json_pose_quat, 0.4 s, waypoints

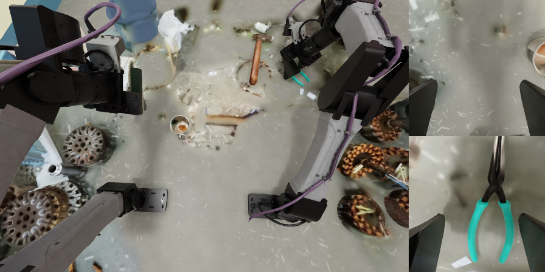R 507 -320 19, 21 24 -95, 65 -76 -4, 77. L 257 227 174, 54 -4 -84, -10 -100 -1, 86. Camera 58 1 556, 29 3 -96, 5 -100 -2
{"right": {"position": [0.507, -0.320, 0.019], "rotation": [0.075, -0.928, -0.337, -0.143], "gripper": 0.077}, "left": {"position": [0.257, 0.227, 0.174], "rotation": [0.010, 0.959, -0.047, 0.280], "gripper": 0.086}}

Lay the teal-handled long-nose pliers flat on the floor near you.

{"right": {"position": [0.511, -0.326, 0.019], "rotation": [0.062, -0.929, -0.330, -0.153], "gripper": 0.078}, "left": {"position": [0.258, 0.227, 0.174], "gripper": 0.087}}
